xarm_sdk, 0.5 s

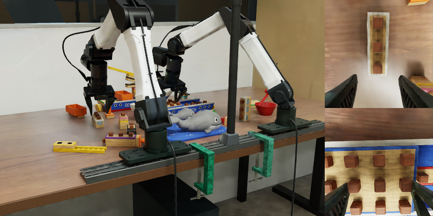R 411 -18 66, 26 0 -97, 5 -100 1, 77. L 397 284 65, 26 -4 -97, -14 -99 0, 55. Camera -784 651 379, 86 -46 -24, -47 -88 0
right.set_servo_cartesian([410.9, -18.5, 65.9, 179.2, -14.9, 3.3])
right.set_gripper_position(682)
left.set_servo_cartesian([396.8, 284.2, 65.2, 179.8, -15.0, -7.8])
left.set_gripper_position(487)

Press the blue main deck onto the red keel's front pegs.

right.set_servo_cartesian([407.8, -20.0, 60.6, 179.1, -14.3, 3.3])
right.set_gripper_position(601)
left.set_servo_cartesian([396.8, 284.2, 65.2, 179.7, -15.0, -7.9])
left.set_gripper_position(490)
